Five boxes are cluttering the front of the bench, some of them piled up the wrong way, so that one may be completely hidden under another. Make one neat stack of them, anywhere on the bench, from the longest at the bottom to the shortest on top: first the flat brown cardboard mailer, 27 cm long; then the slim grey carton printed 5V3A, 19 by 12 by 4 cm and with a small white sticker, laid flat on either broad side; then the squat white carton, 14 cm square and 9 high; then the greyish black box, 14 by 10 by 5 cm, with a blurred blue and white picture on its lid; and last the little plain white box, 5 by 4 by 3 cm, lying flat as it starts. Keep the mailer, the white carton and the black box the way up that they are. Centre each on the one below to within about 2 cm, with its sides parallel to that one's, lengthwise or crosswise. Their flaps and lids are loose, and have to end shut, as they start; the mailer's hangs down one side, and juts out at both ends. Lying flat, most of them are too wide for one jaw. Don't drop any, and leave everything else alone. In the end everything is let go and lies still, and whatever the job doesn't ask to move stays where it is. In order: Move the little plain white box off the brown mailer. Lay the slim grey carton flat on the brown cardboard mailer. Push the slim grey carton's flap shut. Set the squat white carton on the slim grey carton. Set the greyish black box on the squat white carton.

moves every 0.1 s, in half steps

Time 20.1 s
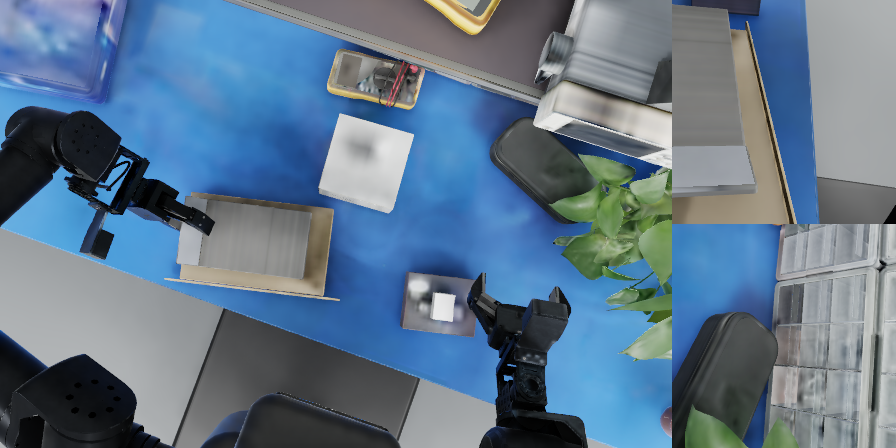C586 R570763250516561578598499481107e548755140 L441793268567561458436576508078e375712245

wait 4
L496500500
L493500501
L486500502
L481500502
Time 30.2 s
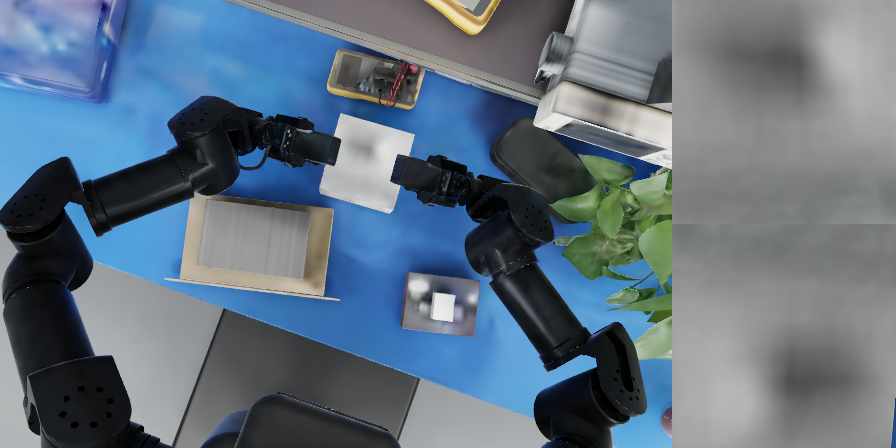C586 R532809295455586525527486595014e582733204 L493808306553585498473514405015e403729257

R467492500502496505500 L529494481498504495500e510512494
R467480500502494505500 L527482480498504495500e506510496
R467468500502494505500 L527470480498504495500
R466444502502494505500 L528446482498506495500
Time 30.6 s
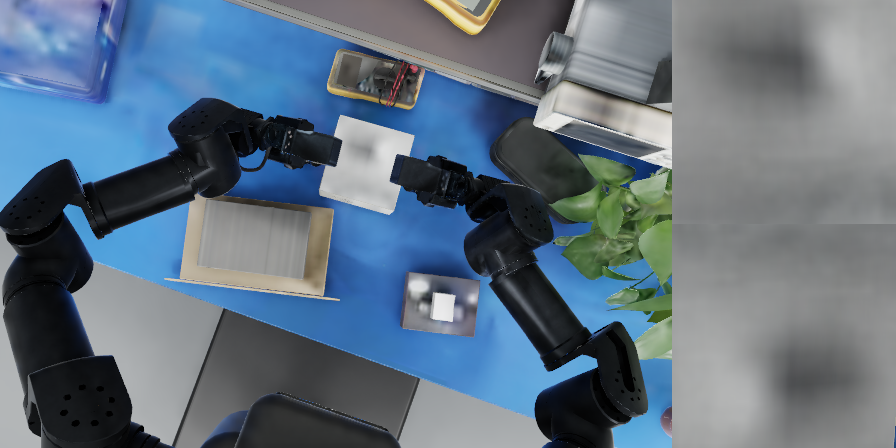C586 R532808294455586524526487596014e582732204 L493807305552586498474513404015e403730256

R465424503504496506500 L529428485499506493500
R466428506506496507500 L529434489502506492500
R465444503506494507500 L529448485501506494500
R464464501504492506500 L528468482499506493500
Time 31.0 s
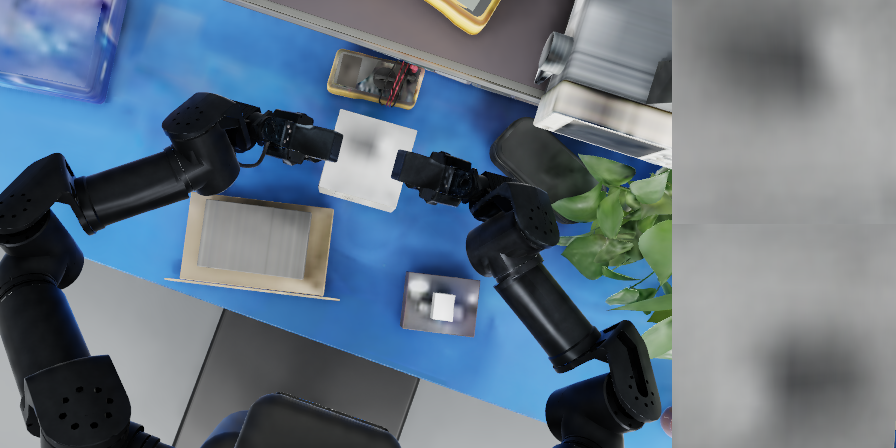C586 R532798294456586525527486595014e585730204 L493797306551586498474514404015e400727257

R466476502503494508500 L530480483499506493500
R464482501503494508500 L528486482499508493500
R464484501503494508500 L528486482499508493500
R465484499504494506500 L528488482499506493500
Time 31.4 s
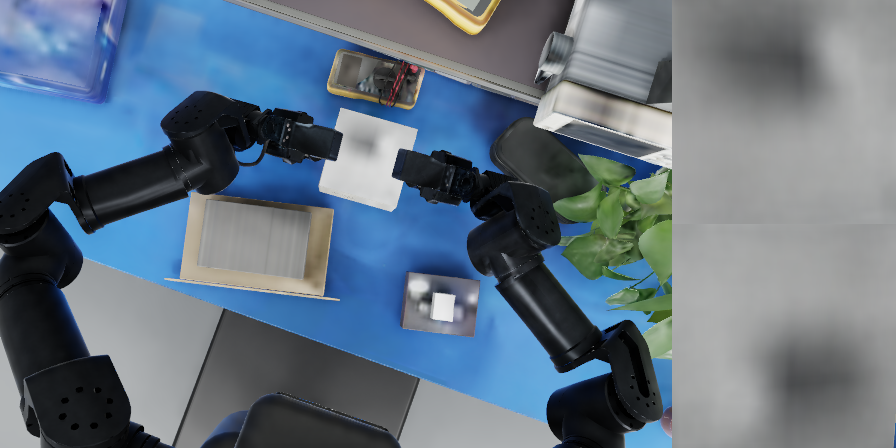C586 R532797295456586525527486595014e586729204 L493797306552586498474514404015e400726258

R465484499504494506500 L528488482499506493500
R465484499503494508500 L526488482499506493500
R464486501501494507500 L526488482499506493500
R464484501502494505500 L528488482499506493500
R466484502504494506500 L528486482499506493500
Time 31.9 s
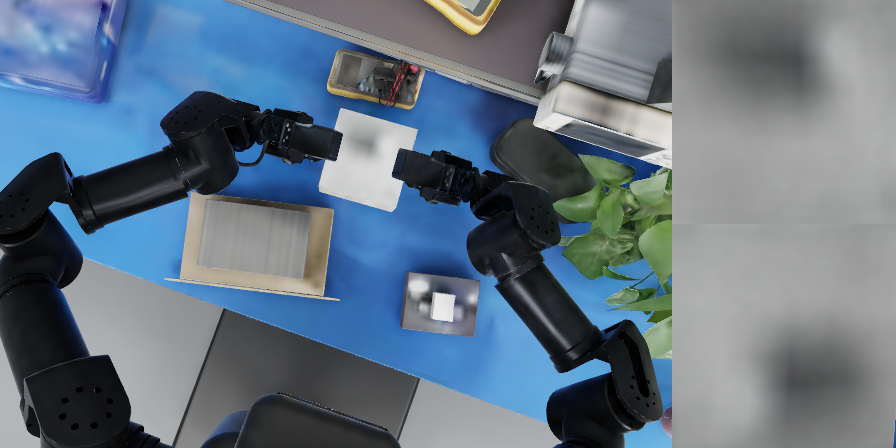C586 R532797295456586525527487595014e586729204 L493797306552586498474514404015e400726258

R464484501504494506500 L528488482499506493500
R464486501504494506500 L528488482499506493500
R466474506504492506500 L526476488499506493500
R465464512504492506500 L525466494499504493500
R449442518504490506500 L510444498501502494500
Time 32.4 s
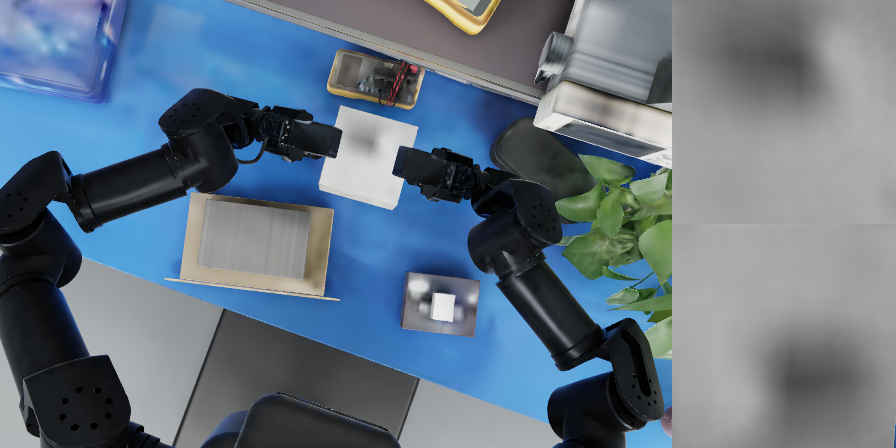C586 R532794296456586524526487596014e586728205 L493794307552585498475513404015e399725258

R434426518504490506500 L495430497
R418428505506488507500 L478434485501502494500
R409438490504488506500 L468446469501500494500
R411450482503488508500 L471460464498500495500
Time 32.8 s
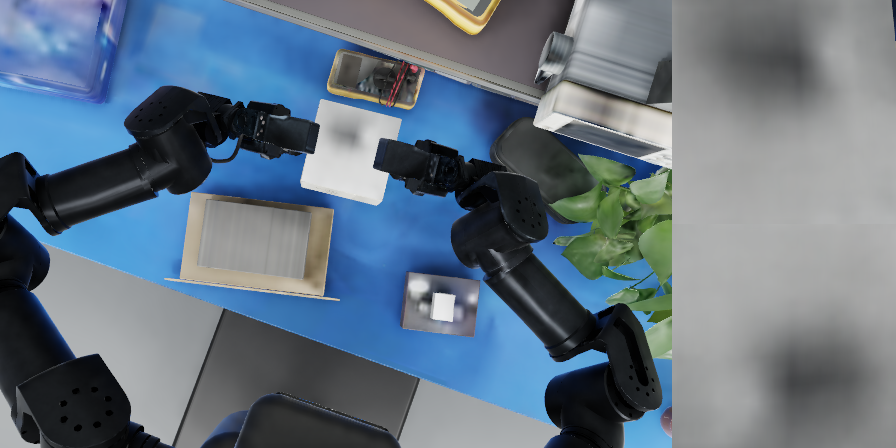C586 R525786297455586524524486596014e584727209 L485784306553585500477514404015e391720256

R410460475503488508500 L469470457
R408468465504488506500 L467474449500502496500
R405470462504488506500 L462478445500502496500
R408476456502488505500 L464484441498502495500
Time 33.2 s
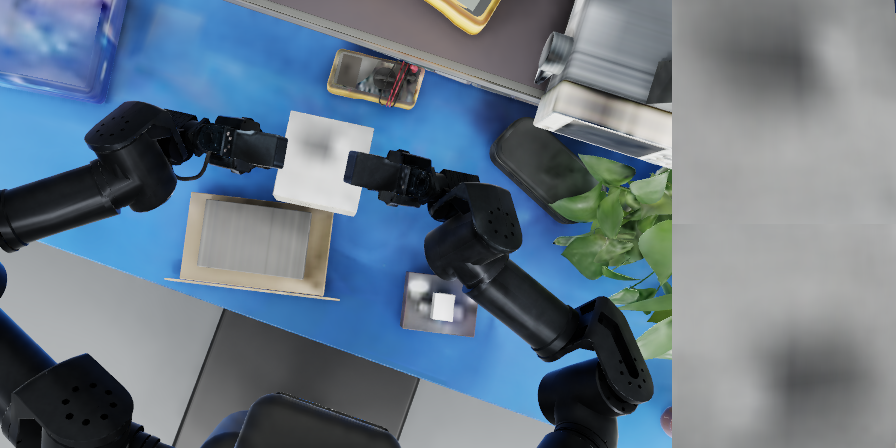C586 R512781291454586523521486597014e582728210 L472780299552585502481514403015e379712249

R409478453502488505500 L465486439498502495500e450468456
R410480451504488506500 L465488437498502495500e452462457
R413484450504488506500 L468490436499502493500
R415486446501488507500 L467492434498502495500
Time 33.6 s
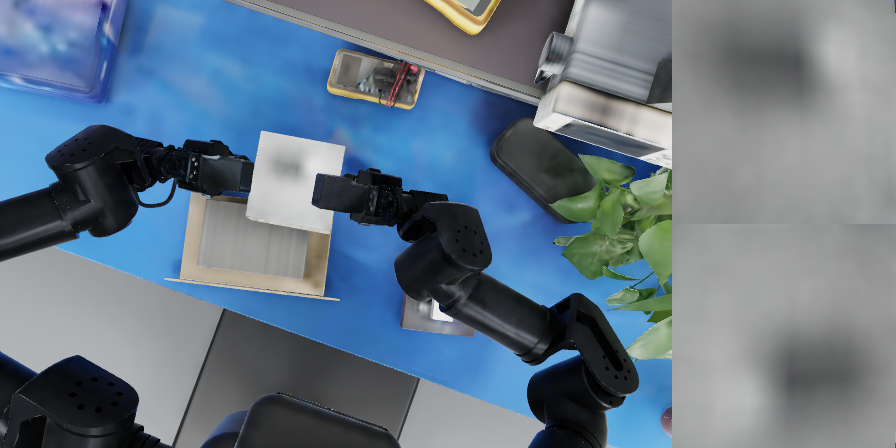C586 R501780283454586522519486597014e578730211 L461779290552585503484514402015e369702241

R416486445501488507500 L467494434498502495500
R418488444502488505500 L470496433500502496500
R420492440502488505500 L472500429498500495500
R424494440502488505500 L476500429496500494500
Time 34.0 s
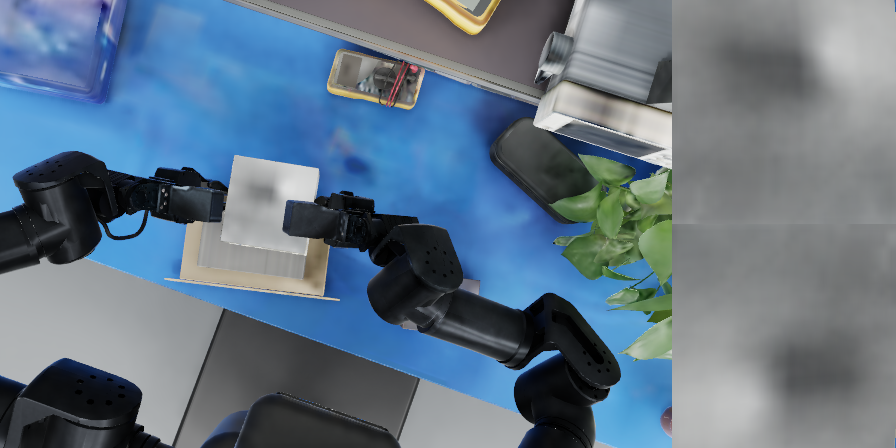C586 R492780275453586520516486598014e575733211 L451780281552585506486515402015e363689235

R442490459501490507500 L493496448498504495500
R451492464501492507500 L501498456498504495500
R454496463502492505500 L505500456499502493500
R452496462502490505500 L502502453497502492500
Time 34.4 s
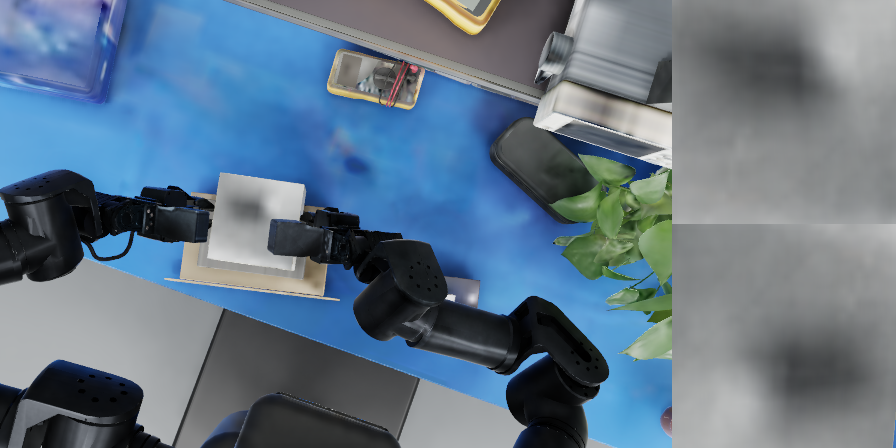C586 R485782267453586519514486598014e573736210 L445782273551586506487515402015e362681232

R456494466502492505500 L506500459497502492500
R460492472502492505500 L511496468499502493500
R464494478502492505500 L515498472499504493500
R468496483502494505500 L520500476499504493500
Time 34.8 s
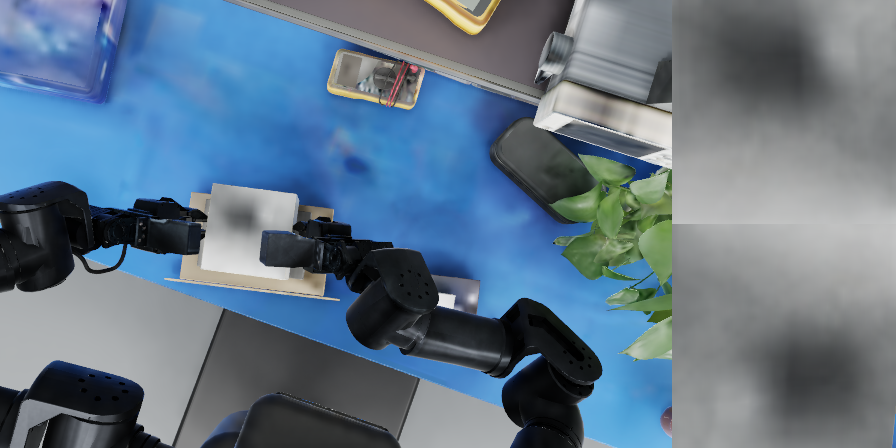C586 R483784264453586518512486598014e571737209 L442784269551586506488514402015e362678231

R470496484502494505500 L521500479499502493500
R472494485502494505500 L522498482499502493500
R472494485502494505500 L523496480497504492500
R473492487502494505500 L524494482497504492500
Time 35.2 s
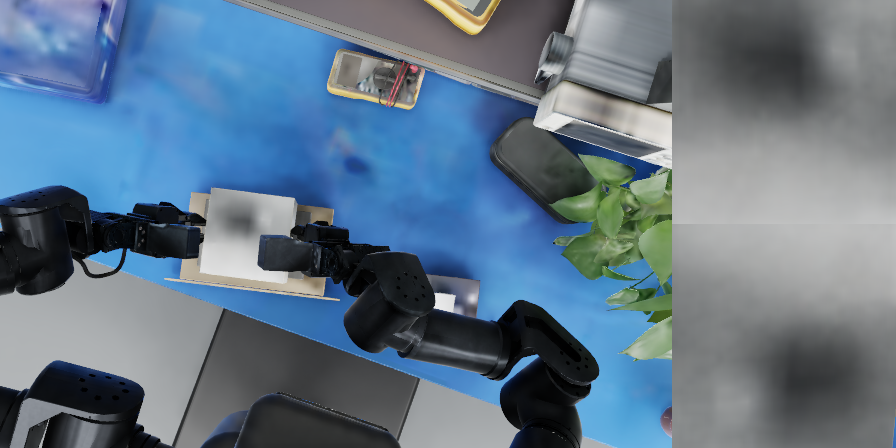C586 R482785263453586518512486598014e571738208 L442785268551586506488514402015e362679231

R474494490502494505500 L527496486500504491500
R476496491502494505500 L526500488500504491500
R476494491502494505500 L526496488499502493500
R476492491502494505500 L526494488499502493500
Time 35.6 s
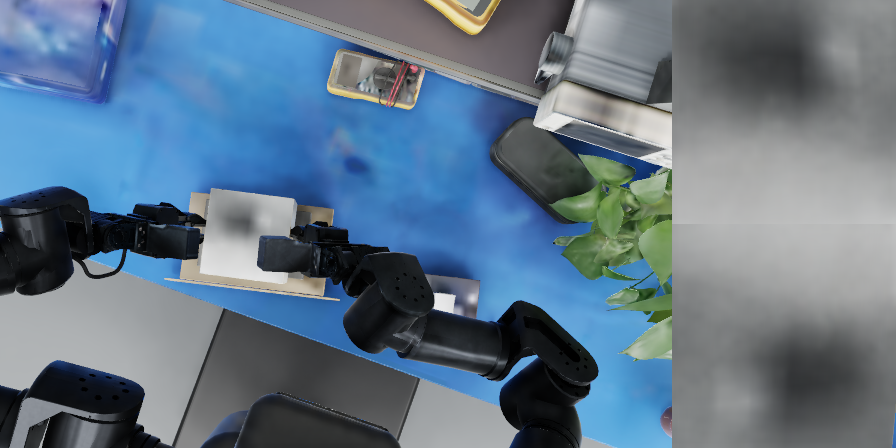C586 R482786263453586519512485598014e571738208 L442786268551586506488514402015e362679231

R477492492501494507500 L526492488499504493500
R477490492501494507500 L524492487497504492500
R477490492502496505500 L524492487497504492500
R477490492502496505500 L526492488499502493500
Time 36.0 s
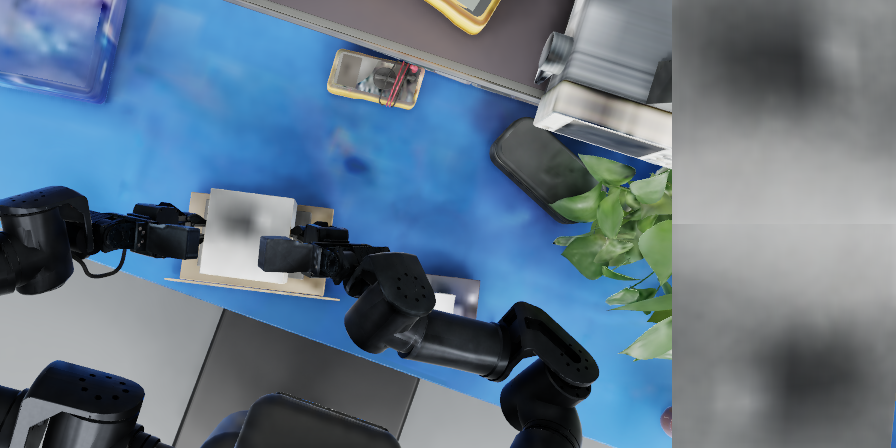C586 R482786263452586519512485598014e571738208 L442786268551586506488514402015e362679231

R477490492502496505500 L526492488499502493500
R477490492500494504500 L524492487499504493500
R477490492500494504500 L524492487499504493500
R477490492502494505500 L526492488499504493500
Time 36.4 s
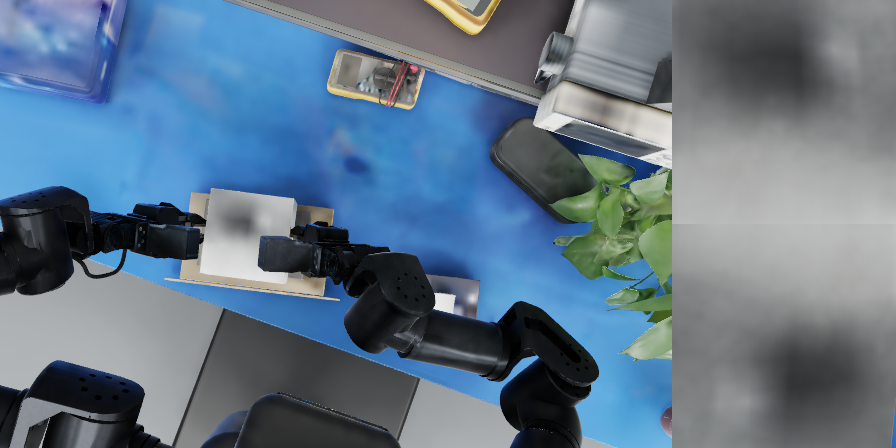C586 R482786263452586519512485598014e571738208 L442786268551586506488514402015e362679231

R477490492502496505500 L526492488497502492500
R477490492502496505500 L524492487497502492500
R480490491500496504500 L523492489499504493500
R482492491500496504500 L520492490499504493500
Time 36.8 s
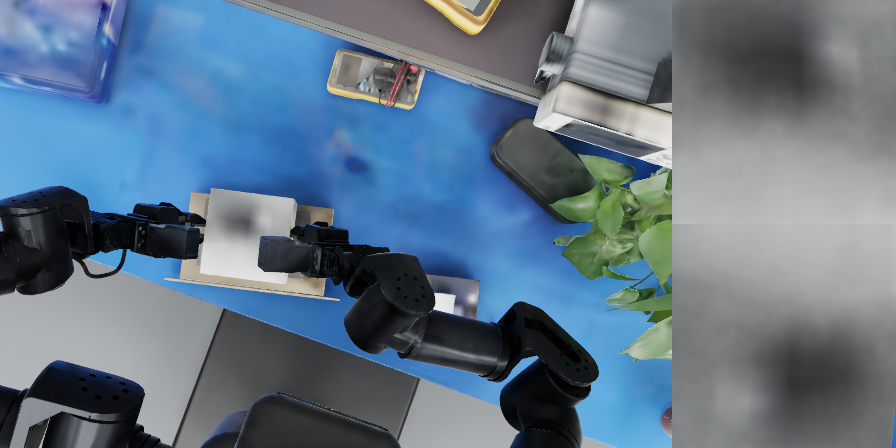C586 R482786263452586519512485598014e571738208 L442786268551586506488514402015e362679231

R486492493 L513494491498502495500
R491494496501498503500 L507496494499500497500
R500496496 L499498497
R506498496500498500500 L490500498
